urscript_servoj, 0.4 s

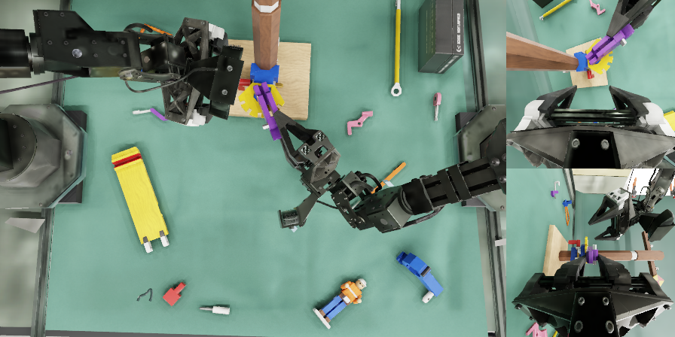R joints 20 27 35 69 -82 -116, 45 -16 133, 73 68 4, -4 -1 100, 24. L joints 13 -5 32 8 34 26, 105 81 154, 19 -47 -86, -92 23 -33, 73. Camera -154 8 795, 17 3 -98, 1 -100 -3
servoj([0.3518, 0.4667, 0.6157, 1.1971, -1.4270, -2.0237]) # right
rq_move(173) # right
servoj([0.2214, -0.0877, 0.5504, 0.1427, 0.5956, 0.4548]) # left
rq_move(4) # left

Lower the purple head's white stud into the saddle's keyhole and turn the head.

servoj([0.3875, 0.5739, 0.3576, 1.4507, -1.5371, -2.1886]) # right
rq_move(221) # right
rq_move(0) # left
